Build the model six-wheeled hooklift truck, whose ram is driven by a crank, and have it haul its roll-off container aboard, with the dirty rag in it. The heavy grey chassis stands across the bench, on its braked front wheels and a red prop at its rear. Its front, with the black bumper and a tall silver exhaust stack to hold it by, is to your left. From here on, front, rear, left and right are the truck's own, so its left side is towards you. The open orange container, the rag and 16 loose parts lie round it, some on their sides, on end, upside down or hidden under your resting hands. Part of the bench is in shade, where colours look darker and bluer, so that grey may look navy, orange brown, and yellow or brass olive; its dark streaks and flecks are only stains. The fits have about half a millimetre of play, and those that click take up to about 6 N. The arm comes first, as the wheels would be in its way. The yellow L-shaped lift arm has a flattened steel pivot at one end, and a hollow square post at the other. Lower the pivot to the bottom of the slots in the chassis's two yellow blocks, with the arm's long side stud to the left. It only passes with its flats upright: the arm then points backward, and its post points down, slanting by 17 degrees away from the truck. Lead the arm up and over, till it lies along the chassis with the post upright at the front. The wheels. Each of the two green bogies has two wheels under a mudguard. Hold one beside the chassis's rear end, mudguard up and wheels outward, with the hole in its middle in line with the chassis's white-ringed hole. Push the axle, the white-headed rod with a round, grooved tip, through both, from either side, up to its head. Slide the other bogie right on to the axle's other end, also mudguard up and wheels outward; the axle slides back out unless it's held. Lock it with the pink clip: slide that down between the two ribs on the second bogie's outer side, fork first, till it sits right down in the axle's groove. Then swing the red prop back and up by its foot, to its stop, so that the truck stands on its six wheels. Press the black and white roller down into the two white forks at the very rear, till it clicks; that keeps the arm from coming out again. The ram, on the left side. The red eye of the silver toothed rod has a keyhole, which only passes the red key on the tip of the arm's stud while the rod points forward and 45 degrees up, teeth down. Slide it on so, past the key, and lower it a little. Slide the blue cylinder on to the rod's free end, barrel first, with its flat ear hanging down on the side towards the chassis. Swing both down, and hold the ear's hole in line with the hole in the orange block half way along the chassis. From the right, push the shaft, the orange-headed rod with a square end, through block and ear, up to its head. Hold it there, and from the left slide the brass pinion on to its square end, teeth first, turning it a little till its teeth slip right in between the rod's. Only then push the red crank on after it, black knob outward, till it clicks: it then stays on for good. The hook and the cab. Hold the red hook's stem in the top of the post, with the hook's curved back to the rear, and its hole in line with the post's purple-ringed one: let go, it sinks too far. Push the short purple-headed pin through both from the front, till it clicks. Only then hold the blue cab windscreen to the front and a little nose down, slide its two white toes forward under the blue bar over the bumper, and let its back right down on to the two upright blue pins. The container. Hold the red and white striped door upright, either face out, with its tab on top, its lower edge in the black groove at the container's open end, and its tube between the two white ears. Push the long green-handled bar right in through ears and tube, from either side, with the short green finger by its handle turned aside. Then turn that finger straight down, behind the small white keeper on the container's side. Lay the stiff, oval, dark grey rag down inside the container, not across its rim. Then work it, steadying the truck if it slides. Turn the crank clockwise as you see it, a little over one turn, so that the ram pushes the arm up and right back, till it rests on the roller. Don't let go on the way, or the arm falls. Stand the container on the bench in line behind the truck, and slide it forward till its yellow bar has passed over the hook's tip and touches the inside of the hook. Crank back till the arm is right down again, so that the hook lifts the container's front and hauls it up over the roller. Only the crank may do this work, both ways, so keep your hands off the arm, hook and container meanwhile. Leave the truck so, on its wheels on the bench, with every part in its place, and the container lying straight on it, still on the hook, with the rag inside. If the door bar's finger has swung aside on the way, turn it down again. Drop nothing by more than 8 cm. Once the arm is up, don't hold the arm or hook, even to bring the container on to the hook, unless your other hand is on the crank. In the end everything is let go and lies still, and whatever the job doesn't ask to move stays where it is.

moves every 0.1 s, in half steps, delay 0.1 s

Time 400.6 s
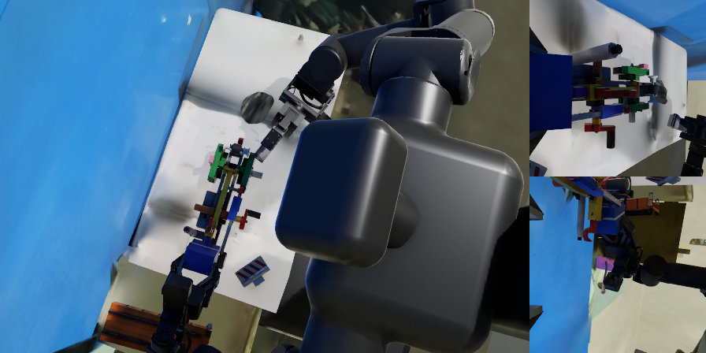C579 R497745310442481421521402508076e590701359 L465763256522564574596500471064e524713170

L501508506483500506490
L501502502485500507490
L500502496486500504490
L499502498480500505490
L501504502475500507490
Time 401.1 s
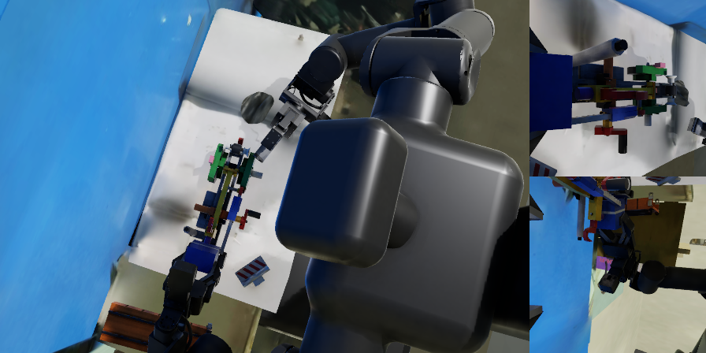C579 R497745310442481421521402508076e590701359 L465765256519576563596500472064e522713170

L503506505473500508490
L503506505473500508490
L503508505481500507490
L503512505489500505490
L500500500500500500490
